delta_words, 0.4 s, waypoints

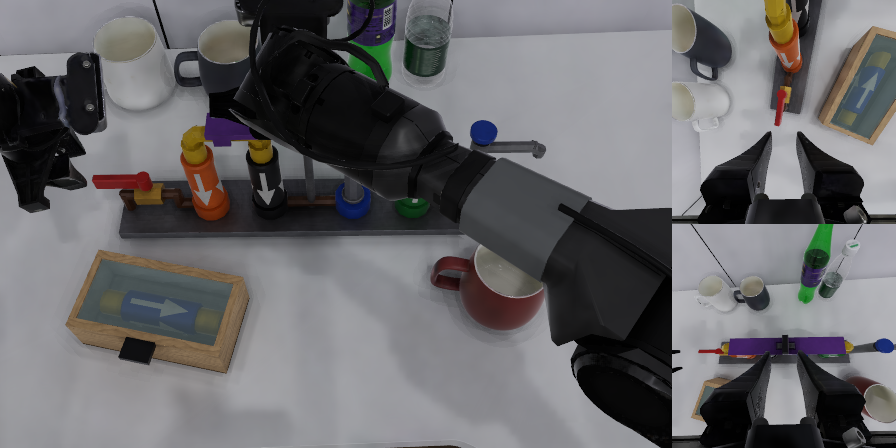R -42 495 414, -4 80 59, 100 4 2, 32. L -287 581 414, 15 97 21, 16 19 -97, 30. Camera 719, -1 86 51, 100 2 0

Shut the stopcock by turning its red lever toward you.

R down 2 away 3 tipright 1 close 1 L right 3 down 14 away 16 tipnear 3 cw 6 tipleft 1 close 1
